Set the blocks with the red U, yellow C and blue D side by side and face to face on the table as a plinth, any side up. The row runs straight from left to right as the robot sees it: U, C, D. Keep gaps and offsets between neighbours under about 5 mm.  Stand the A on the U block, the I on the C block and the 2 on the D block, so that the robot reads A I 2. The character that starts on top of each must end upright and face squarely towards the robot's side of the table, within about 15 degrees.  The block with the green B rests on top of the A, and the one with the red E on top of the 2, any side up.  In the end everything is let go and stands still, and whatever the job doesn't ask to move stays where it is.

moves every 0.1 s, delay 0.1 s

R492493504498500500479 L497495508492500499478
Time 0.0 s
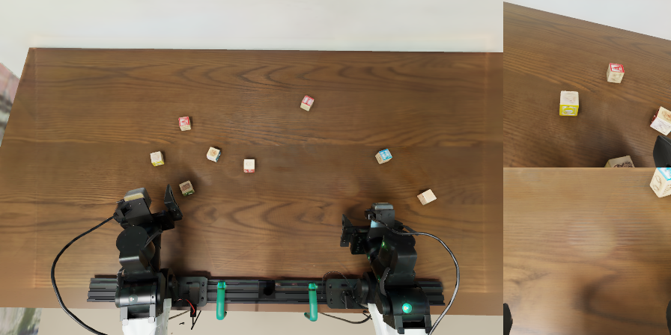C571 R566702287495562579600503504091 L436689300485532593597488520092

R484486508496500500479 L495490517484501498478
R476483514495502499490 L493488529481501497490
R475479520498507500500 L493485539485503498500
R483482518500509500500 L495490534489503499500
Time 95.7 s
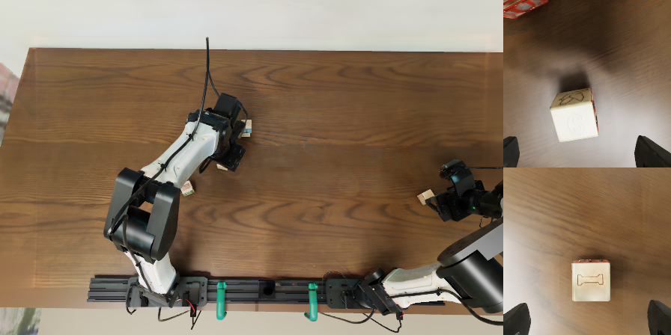C571 R619707301481592535590503543070 L478712328502599514593503464069

L499491498504485495500
L499490499504492496500
L499489500504495497500
L499488499503497498500
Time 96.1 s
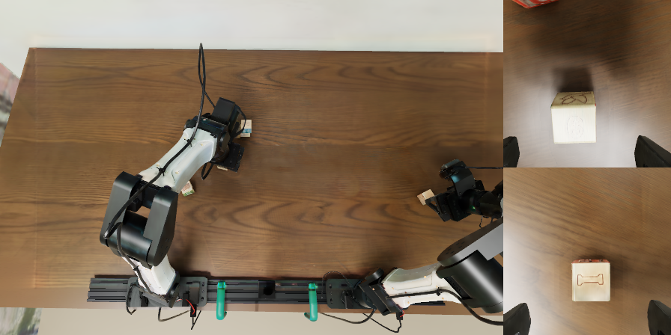C571 R619707301481592535590503543070 L477713328503599516596501473069

L499488500503498498500
L499490500503498498500
L499495499
hold
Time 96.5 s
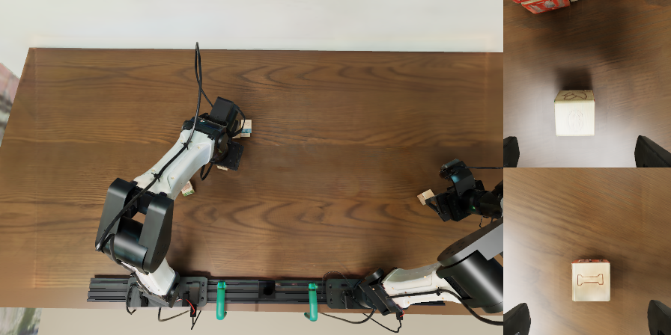C571 R619707301481592535590503543070 L477710328504598519597501475069

hold
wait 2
L500511502
L499522504
L498529503
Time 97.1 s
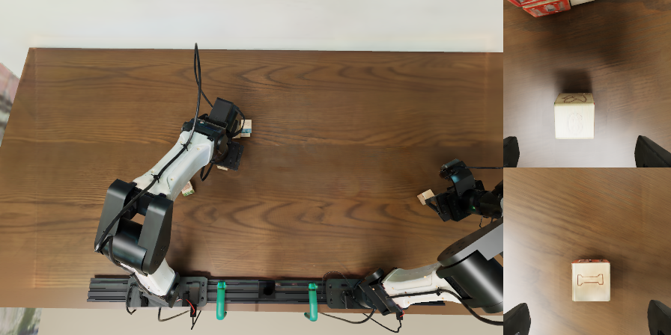C571 R619707301481592535590503543070 L478711329505597522597500476069

L497535500496501501500
L496534498494500502500
L496529496494500502500
L497520498496501501500
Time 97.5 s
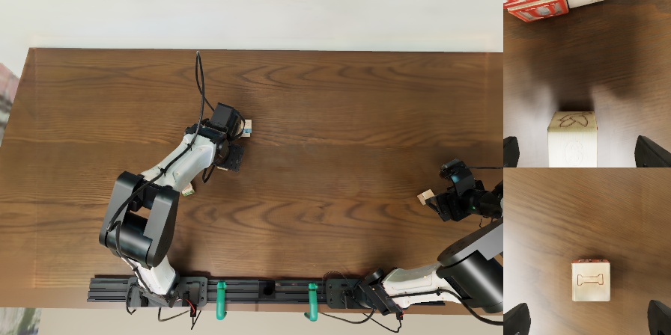C571 R619707301481592535590503543070 L478717330505597522597500476069

L497515498496501501500
L497514497496501501500
L497513497496501501500
L497513497496501502500
L497513497496501502500
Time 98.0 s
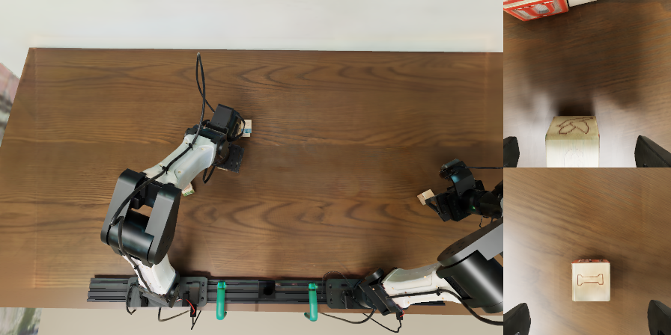C571 R619707301481592535590503543070 L478718330505597522597500476069

L497510498497501501478
L498504499499500500478
L499501500500500500464
L501501500500500500473
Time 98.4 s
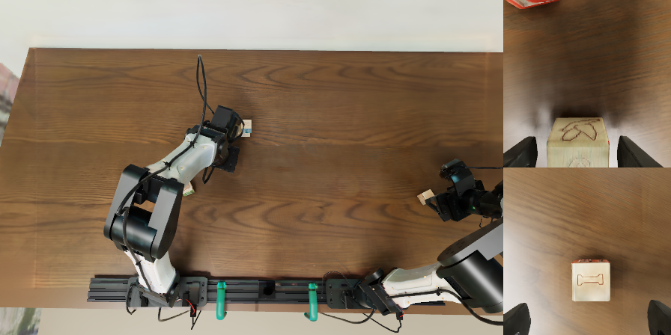C571 R619707301481592535590503543070 L477721330504598519597501476041

L501501500500500500466
L501501500500500500470
L501501500500500500470
L501501499500500500470
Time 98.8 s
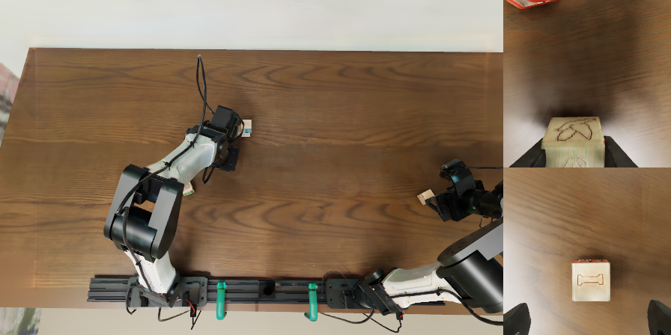C571 R619707301481592535590503543070 L477721330504598519597501476030

hold
L503481506503500499490
L505461512506500498490
L507445517506509498490
L510432525509517497490
L513434536509524497490
L514442541506527497490
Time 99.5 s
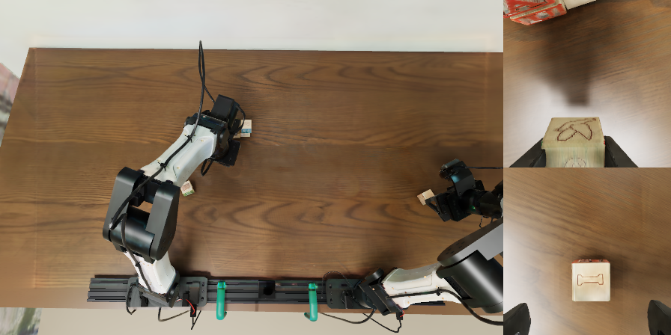C571 R619707301481592535590503543070 L478711332504598517595501468030

L515454544505529498490
L515469541502530499490
L513480533500530499490
L512483529501530498490
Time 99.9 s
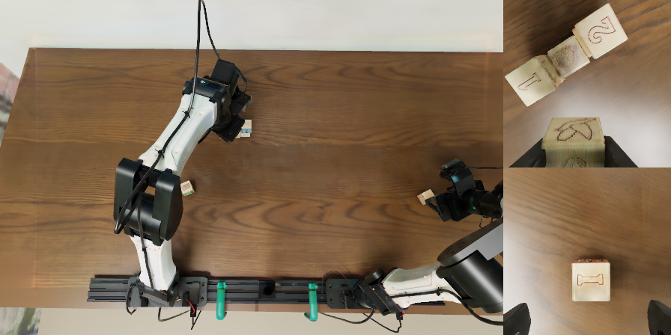C571 R619707301481592535590503543070 L482699344510598515583501444030

L510488524502530498490
L509491521502530498490
L508496516502530498490
L507499513502530497490
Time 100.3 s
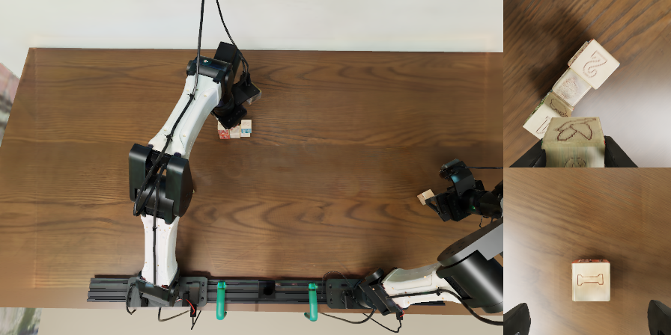C571 R619707301481592535590503543070 L485698352514599509560499420030

L505500509502531497490
L505499507502530497490
L504496505502522497490
L504496504502522496490
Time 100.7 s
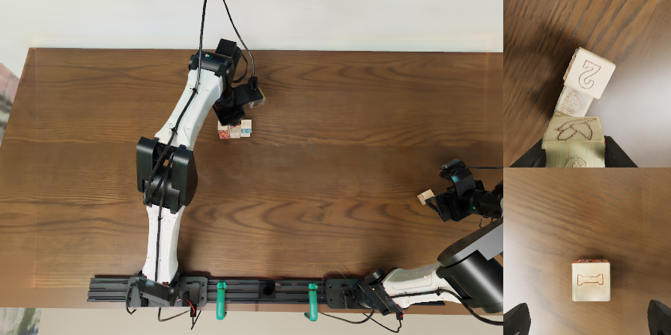C571 R619707301481592535590503543070 L485701353516599504539498408030

L503497504502524496490
L503499504502527496490
L503501503502528497490
L503498503502521497490
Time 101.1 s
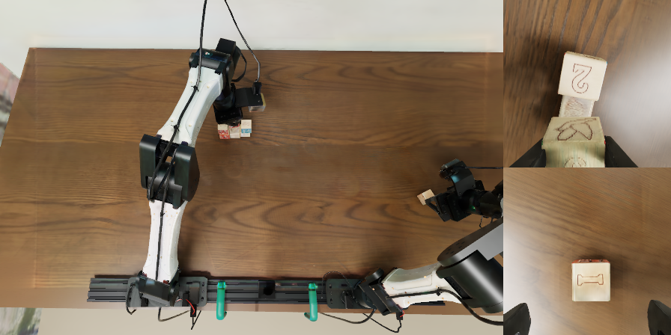C571 R619707301481592535590503543070 L485704353518598499513497401030

L503494503502513496490
L503491503502507496490
L503490503502503497490
L503491502502501497490
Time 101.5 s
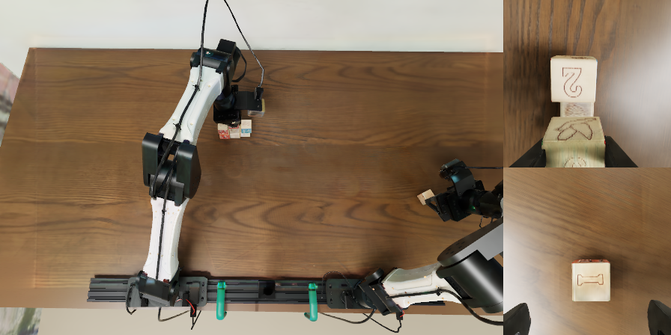C571 R619707301481592535590503543070 L485704353518598498502497400030

L502491502501500497490
L502492501
L502493502
L501497501
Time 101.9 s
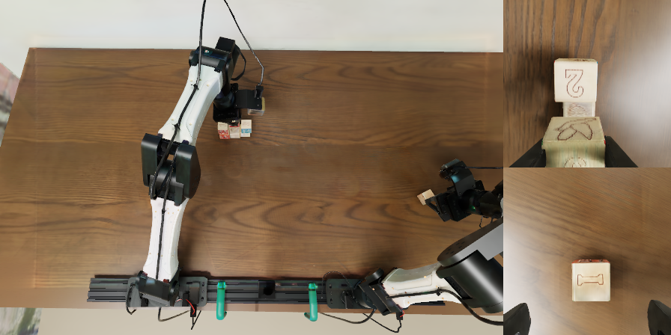C571 R619707301481592535590503543070 L486703354520598498502498400030

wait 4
L499502500
L499505500
L498508499
L498511498
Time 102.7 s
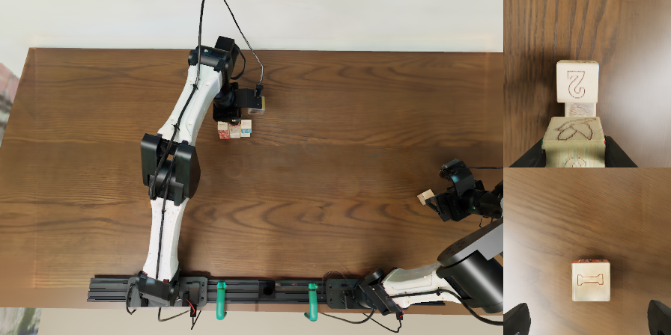C571 R619707301481592535590503543070 L486702354521598499502499400030

L497513496
L497509496
L498504496
L499502497
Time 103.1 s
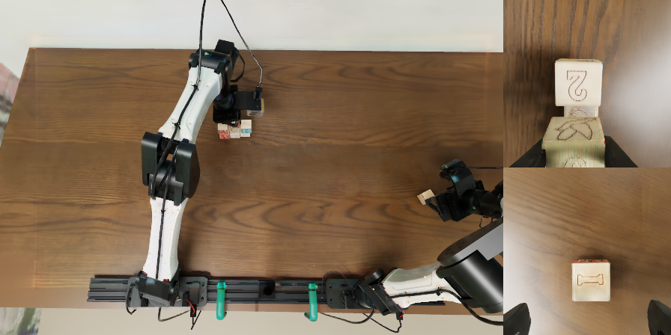C571 R619707301481592535590503543070 L485706354521598498502498400030

L499501497
L500501497
L499501497
L500499498
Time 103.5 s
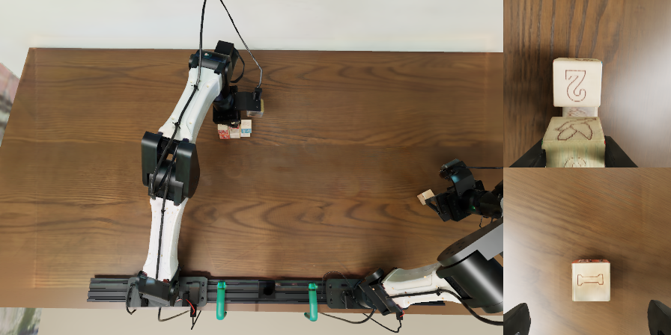C571 R619707301481592535590503543070 L485707354521598498502497400030

L500496499
L500494500
L500494500
L500493501
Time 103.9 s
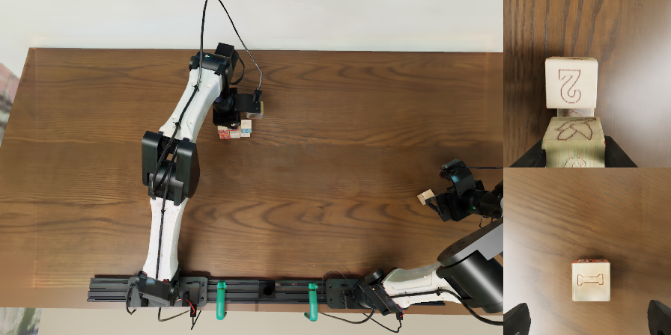C571 R619707301481592535590503543070 L485708353520598497502496400030

L500494501
L500497500
hold
hold
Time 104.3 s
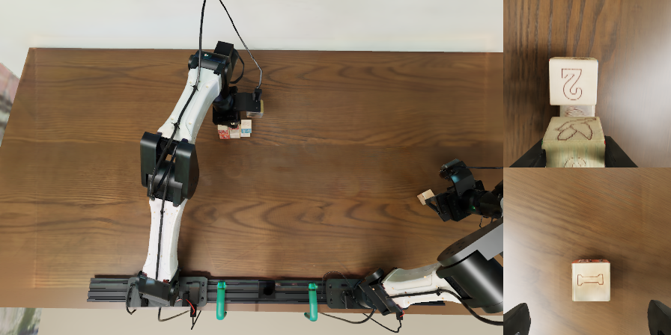C571 R619707301481592535590503543070 L485706353521598498502498400030

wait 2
L500504500
L501508500
L501510499
L500510498
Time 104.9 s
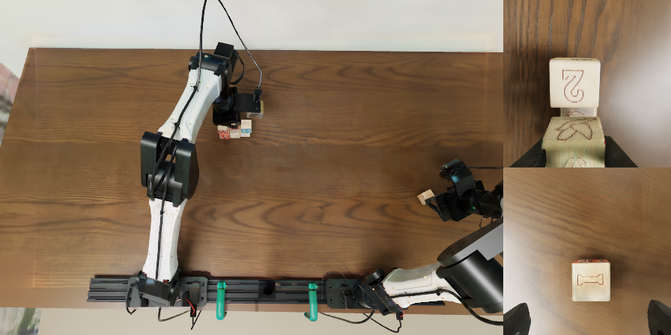C571 R619707301481592535590503543070 L485708354521598498502498400030

L500511498
L501511499
L501511499
L501512500
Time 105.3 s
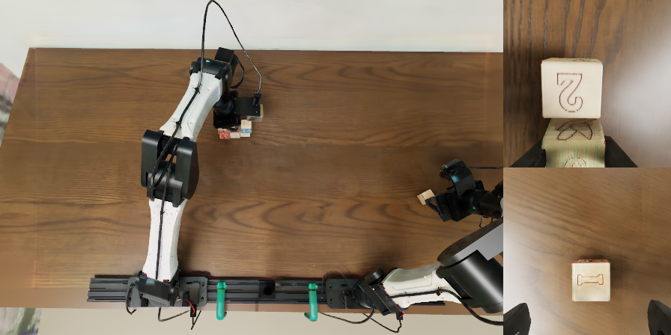C571 R619707301481592535590503543070 L485712353521598498502498400030

L501508500
L501506500
L501505500
L501505499
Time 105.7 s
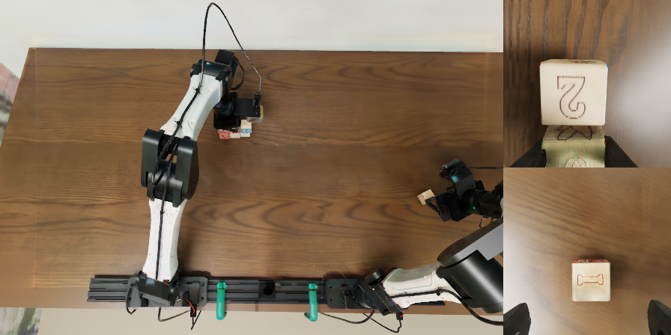C571 R619707301481592535590503543070 L485713354521598499502498400030

L501505499499500500540
L501505499499500500540
L501505499499500500530
L501505499
L507507498499500508500
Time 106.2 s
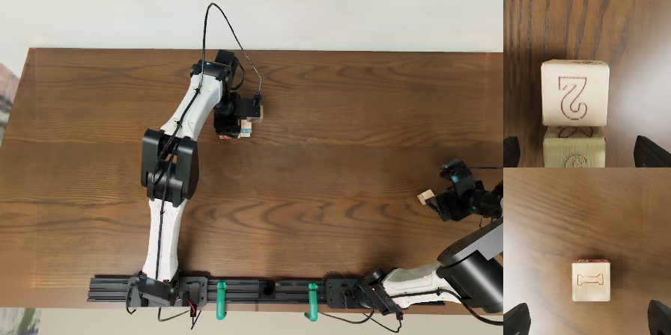C571 R619707301481592535590503543070 L485713354521598499502499400068

L513509498499500515500
L515512500499500519500
L514517502500499519500
L505520503500498518500
